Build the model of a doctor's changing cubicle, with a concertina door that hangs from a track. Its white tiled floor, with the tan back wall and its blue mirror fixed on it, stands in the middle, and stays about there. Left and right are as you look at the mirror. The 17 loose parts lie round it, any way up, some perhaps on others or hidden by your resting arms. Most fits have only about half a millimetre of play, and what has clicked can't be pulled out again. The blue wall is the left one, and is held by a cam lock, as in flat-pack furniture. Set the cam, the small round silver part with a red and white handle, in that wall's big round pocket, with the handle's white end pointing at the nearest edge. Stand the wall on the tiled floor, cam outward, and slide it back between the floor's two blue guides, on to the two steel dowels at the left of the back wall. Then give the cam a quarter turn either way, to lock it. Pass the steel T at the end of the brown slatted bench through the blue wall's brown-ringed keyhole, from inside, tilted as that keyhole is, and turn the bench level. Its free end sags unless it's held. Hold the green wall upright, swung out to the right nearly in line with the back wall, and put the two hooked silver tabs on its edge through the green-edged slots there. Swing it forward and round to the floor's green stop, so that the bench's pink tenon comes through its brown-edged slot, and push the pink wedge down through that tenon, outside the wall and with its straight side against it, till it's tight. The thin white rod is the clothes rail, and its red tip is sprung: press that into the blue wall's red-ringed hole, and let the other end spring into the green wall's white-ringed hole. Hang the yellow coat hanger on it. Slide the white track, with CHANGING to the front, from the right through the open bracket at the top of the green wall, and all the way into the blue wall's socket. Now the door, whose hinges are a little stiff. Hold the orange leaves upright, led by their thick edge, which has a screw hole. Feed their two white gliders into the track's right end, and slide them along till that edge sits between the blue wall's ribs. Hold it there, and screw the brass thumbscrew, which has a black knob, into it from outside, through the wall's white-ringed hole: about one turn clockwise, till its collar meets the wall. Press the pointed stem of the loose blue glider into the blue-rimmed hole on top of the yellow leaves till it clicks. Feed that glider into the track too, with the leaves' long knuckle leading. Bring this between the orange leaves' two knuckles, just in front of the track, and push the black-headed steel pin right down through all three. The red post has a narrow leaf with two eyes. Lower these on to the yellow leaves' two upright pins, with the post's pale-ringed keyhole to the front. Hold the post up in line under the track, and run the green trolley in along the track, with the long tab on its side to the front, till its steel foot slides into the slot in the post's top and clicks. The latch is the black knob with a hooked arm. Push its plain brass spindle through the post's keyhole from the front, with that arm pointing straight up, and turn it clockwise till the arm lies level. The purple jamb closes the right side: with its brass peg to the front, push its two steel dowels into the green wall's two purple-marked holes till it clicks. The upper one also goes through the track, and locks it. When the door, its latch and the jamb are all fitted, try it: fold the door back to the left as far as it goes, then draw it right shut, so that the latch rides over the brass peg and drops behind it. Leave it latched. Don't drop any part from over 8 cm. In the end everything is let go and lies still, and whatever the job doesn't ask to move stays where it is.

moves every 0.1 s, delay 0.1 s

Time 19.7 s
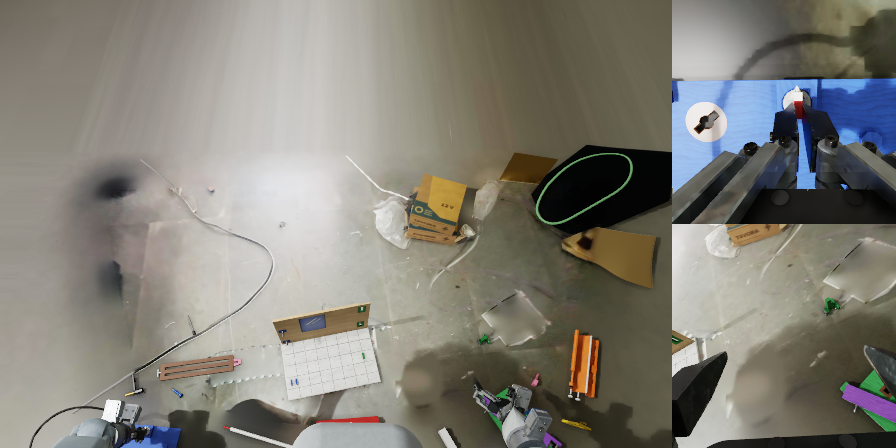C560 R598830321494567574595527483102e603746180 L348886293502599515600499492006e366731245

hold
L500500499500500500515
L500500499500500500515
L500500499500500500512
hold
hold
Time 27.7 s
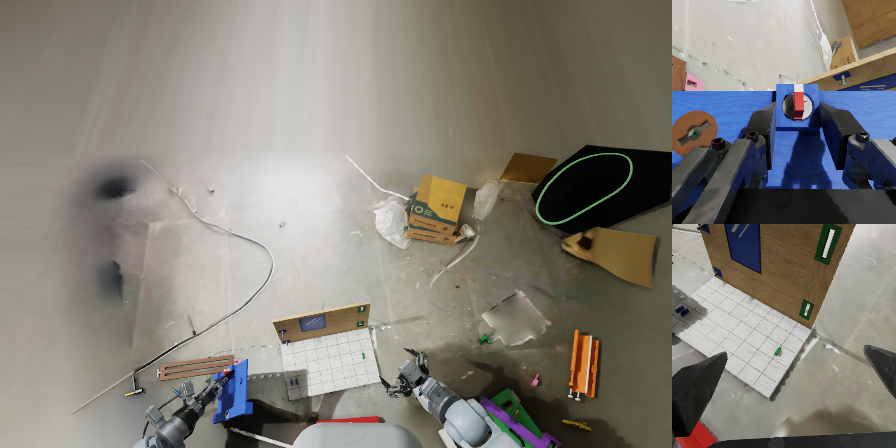C560 R527835335450564558566485573102e619764221 L419854333553533578550413502032e373749235

R470501506503489496500 L524494515502498489490
R467503506503487494500 L526493518502497487490
R470501506503489496500 L525494515502498489490
R470501506503489496500 L525493515502498489490
R467503506503487494500 L526493517502498487490
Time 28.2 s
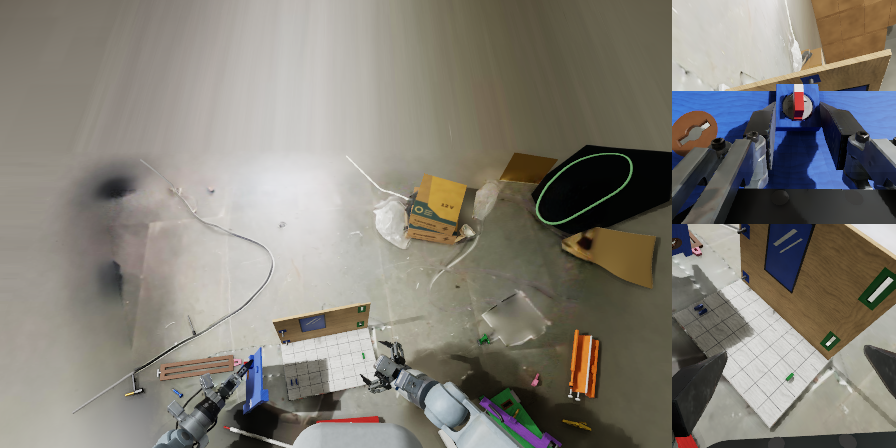C560 R512836337444566551549476584102e616771234 L431852340555521581532405502032e380759236

R470501507503489495500 L526494515502498488490
R471501507503489495500 L525495516502498488490
R467503505503487494500 L528496517502497487490
R470501506504489495500 L527496516502497488490
R470501507504489495500 L524498513501498490490
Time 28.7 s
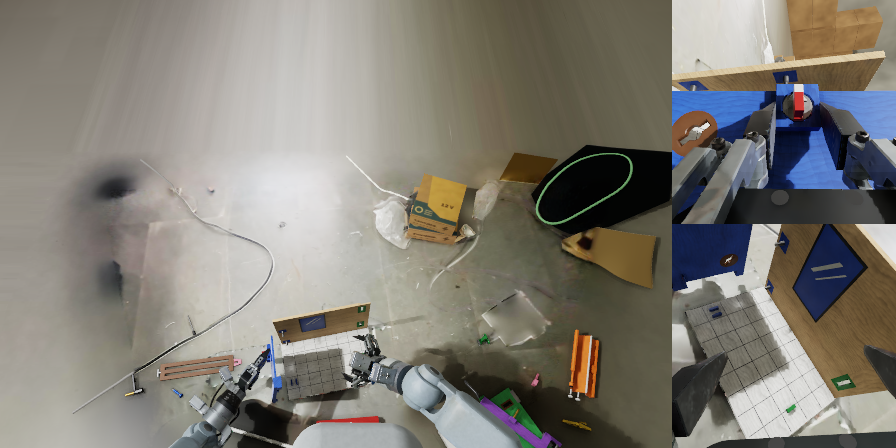C560 R496836340440568542527467591102e610776250 L447849347555506583509400501032e388770237

R467503506503488494500 L522500513501498490490
R471501507503489495500 L520500511501498491490
R471501506503489494500 L511500505501499496490
R471503506503489494500
R471500506503490495500 L498499501
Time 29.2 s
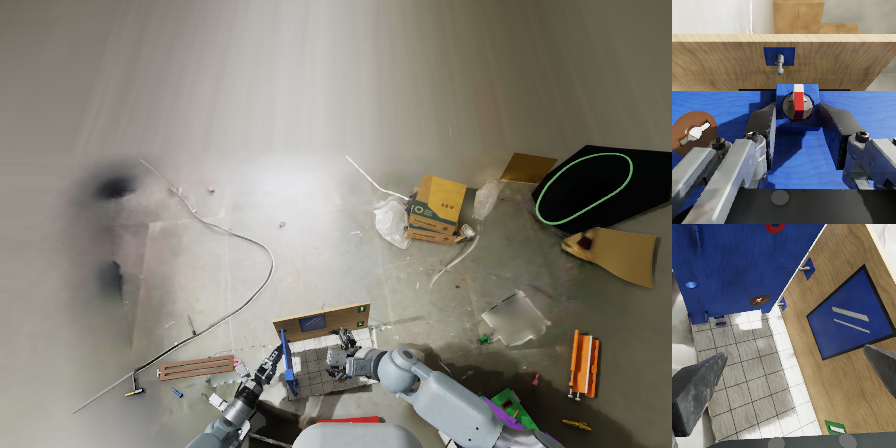C560 R480837342440572533505462592102e602779265 L454850350553500585499400500032e395776239

R486502504502494497500 L499498501
R488501504501495497500 L499498501
R488503503501495496500e485504510
R485499504502495497500e484505509
R488500503501496498500
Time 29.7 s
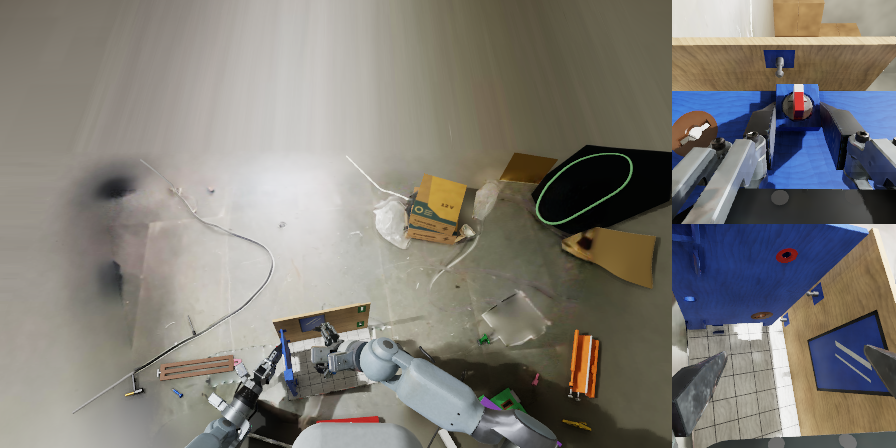C560 R473838343441575529492459591102e596780274 L454850350553500585499400500032e395776239

R492500504501497498500
R493501503501497499500
R493501502501497499500
R493501502501497498500e489504502
R492501502501497498500e488505501
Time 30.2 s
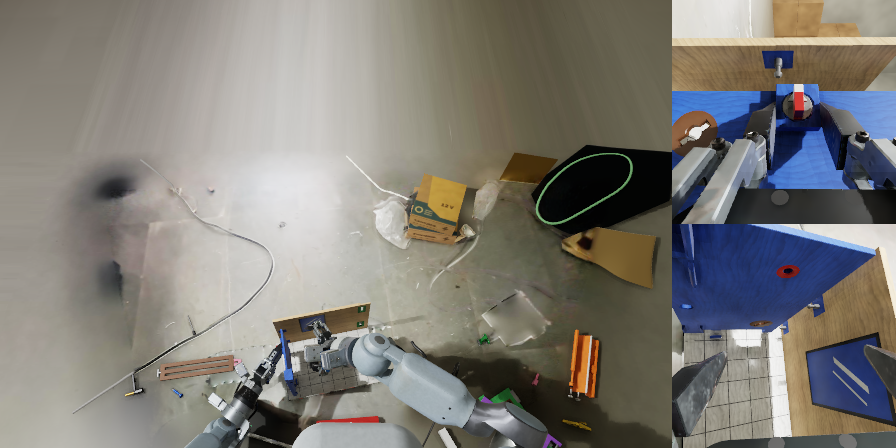C560 R469838344441577527486458590102e592781277 L454850351553500585499400500032e395776239

R494500502
hold
hold
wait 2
L500503500
L500506500
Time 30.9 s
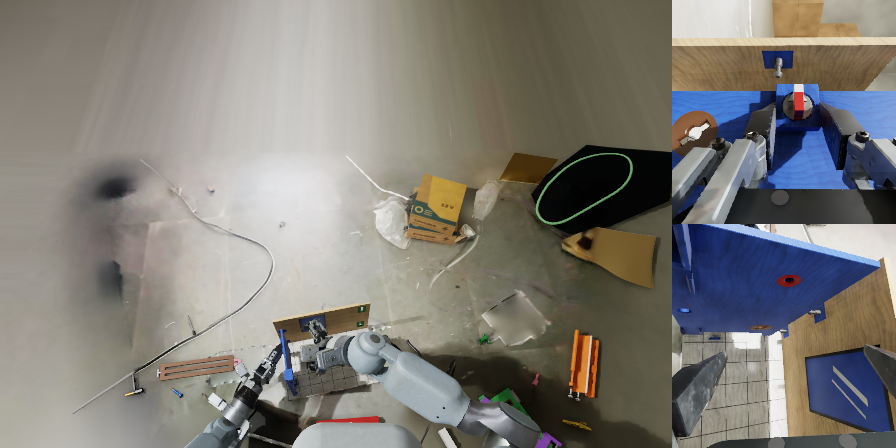C560 R468838345441577526485458589102e589782277 L453850351553499585499400500032e395776239

L501507499
L502508499
L502508499499500499490
L501507499
L501504499
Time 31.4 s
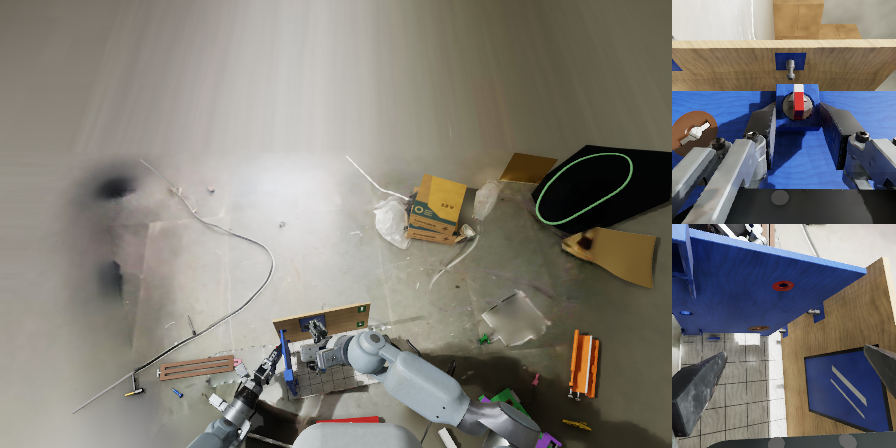C560 R468838345441577526485458589102e589782277 L453853351553499585499400500032e397778240

L501502499
L502501499
L502501499
hold
hold
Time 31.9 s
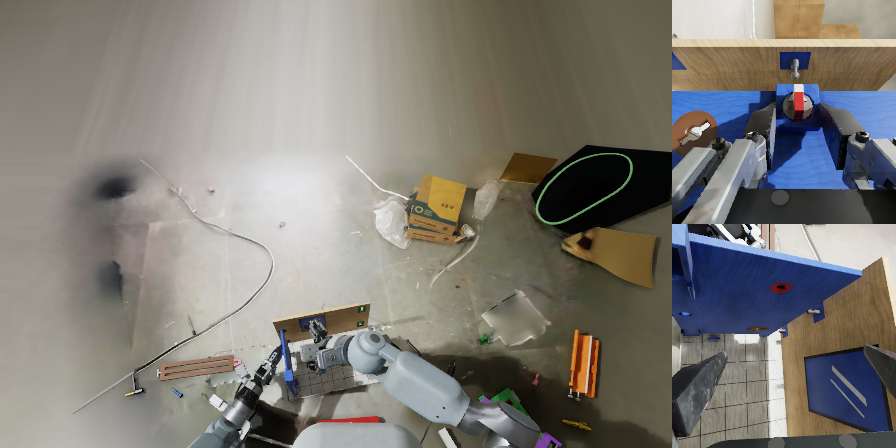C560 R468838345441577526485458589102e589782277 L453853350553500585499400500032e398778241

hold
L501501502
L501501504
L500501506
L499501506
L499501506
L499501506
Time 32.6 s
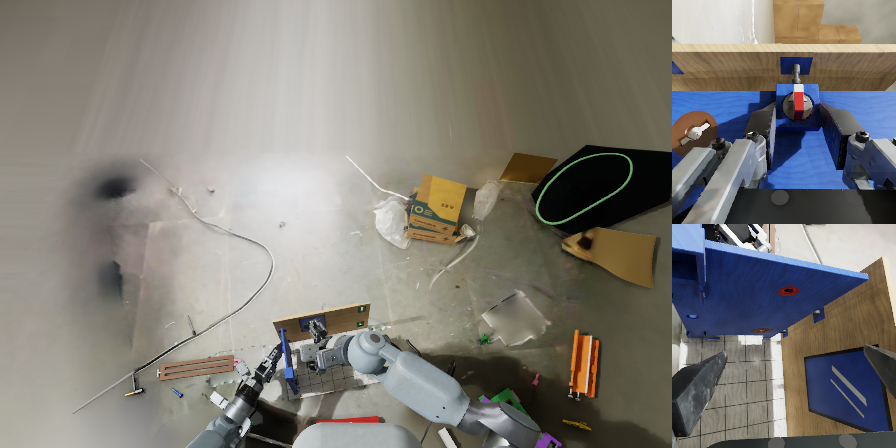C560 R468838345441577526485458589102e589782277 L453853353553499585498400500032e398779242

L499501504
hold
hold
hold
L499501502
L499501504
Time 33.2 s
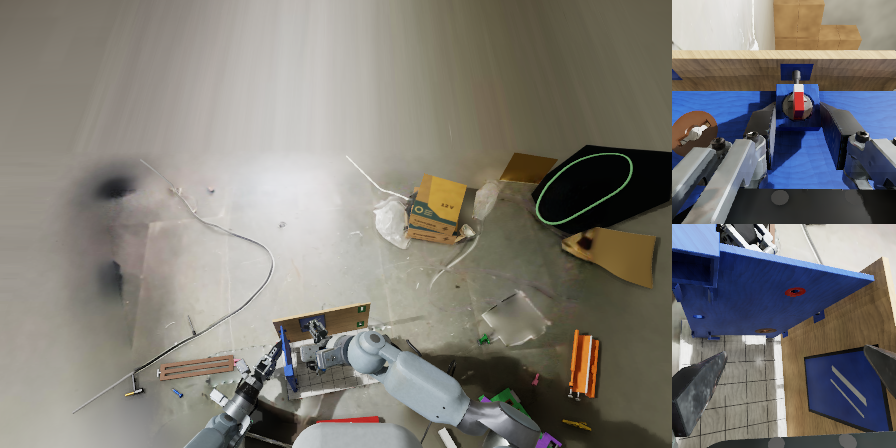C560 R468838345441577526485458589102e589782277 L453853354553499585498400500032e399779243

L498501506
L498501507
L498501507
L498501508
L497501508
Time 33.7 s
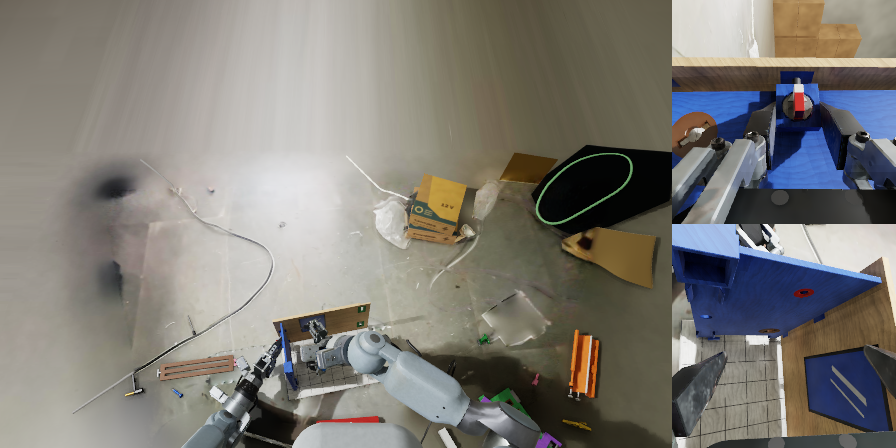C560 R468838345441577526485458589102e589782277 L453853357554499584498400500032e399779244

L497501507
L498501504
L498501504
L498501503
L498501503
L498501503
L498501503
L498501503
L498501503
L498501503
L498501503
L498501503
L498501503
L498501503
L499501502500499500514
L500500500500500500510
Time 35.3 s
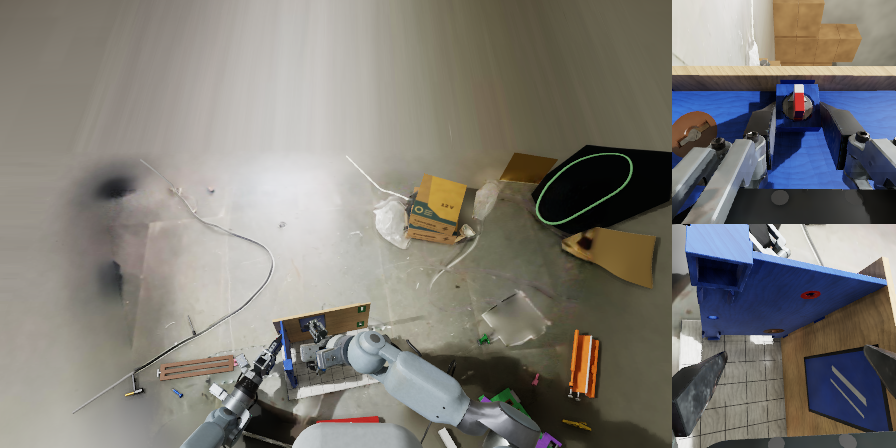C560 R468838345441577526485458589102e589782277 L453853358554499584498400500032e400780245

L500500500500500500518
L499501499500500500512
L499500500500500500508
L499500500
hold
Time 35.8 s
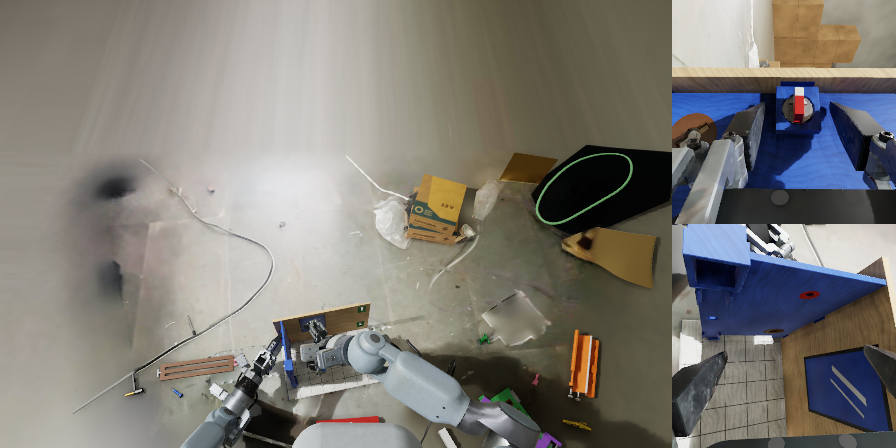C560 R468838345441577526485458589102e589782277 L452853358553499585498400500051e400780246

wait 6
L498501498
L495501497501501501500
L494501497502501501500
L492502498502500502500
L493501498502500502500
L495501498
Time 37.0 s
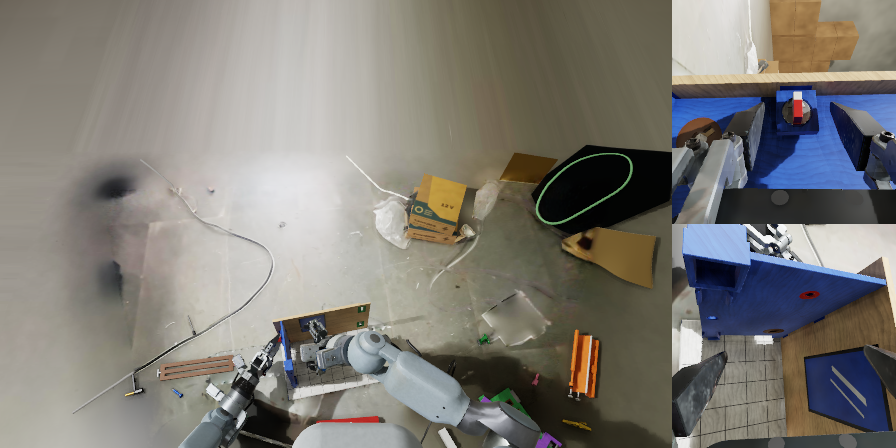C560 R468838345441577526485458589102e589782277 L450853357555497584500400497051e400780246

L496501499501500501478
L498501500501500501478
L499500500500500500485
hold
hold
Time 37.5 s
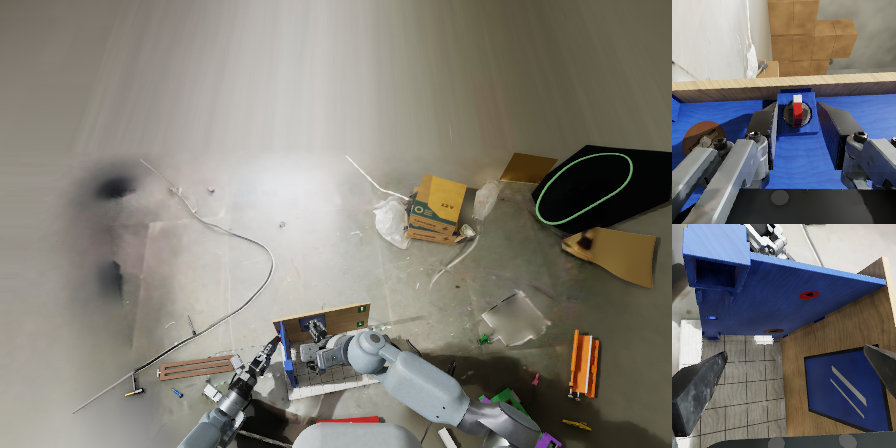C560 R468838345441577526485458589102e589782277 L449853357555497584500400496030e400780246

hold
hold
L500501500500500500469
L500501500500500500469
L500501500500500500480
L501500500500500500495
